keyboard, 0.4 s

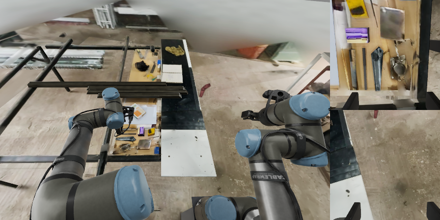R 433 549 384, 15 87 46, 95 -1 -30, 88. L -250 796 484, 1 100 0, 2 0 -100, 88. Camera 1027, 2 78 62, 100 -2 0

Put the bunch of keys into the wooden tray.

esc
